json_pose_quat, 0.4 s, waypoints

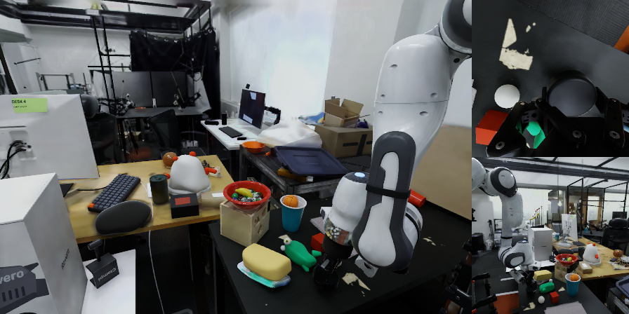R 456 66 33, 11 0 -99, -6 100 -1, 71. Camera 239 595 597, 72 -60 -35, -64 -77 0
{"arm": {"position": [0.456, 0.066, 0.033], "rotation": [0.057, -0.029, 0.998, -0.003], "gripper": 0.071}}

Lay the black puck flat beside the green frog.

{"arm": {"position": [0.454, 0.068, 0.021], "rotation": [0.069, -0.018, 0.997, 0.002], "gripper": 0.089}}
